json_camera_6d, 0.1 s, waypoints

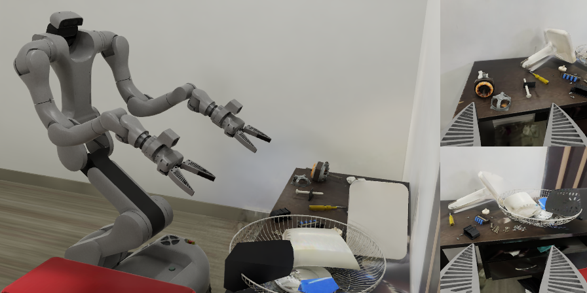R -59 126 1606, 78 56 -27, -50 29 -82, 119. L 167 -7 1969, 78 56 -27, -51 31 -80, 119. Base. Camera 820, 0 -94 -34
{"right": {"position": [-0.059, 0.126, 1.606], "rotation": [0.380, -0.773, -0.508, -0.498, 0.292, -0.817], "gripper": 0.119}, "left": {"position": [0.167, -0.007, 1.969], "rotation": [0.368, -0.765, -0.529, -0.508, 0.311, -0.803], "gripper": 0.119}, "base": [0.000, 0.000, 0.000]}

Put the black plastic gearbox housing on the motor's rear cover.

{"right": {"position": [-0.059, 0.126, 1.606], "rotation": [0.379, -0.774, -0.507, -0.498, 0.292, -0.817], "gripper": 0.119}, "left": {"position": [0.167, -0.008, 1.969], "rotation": [0.367, -0.766, -0.529, -0.508, 0.311, -0.803], "gripper": 0.119}, "base": [0.015, -0.002, -0.020]}
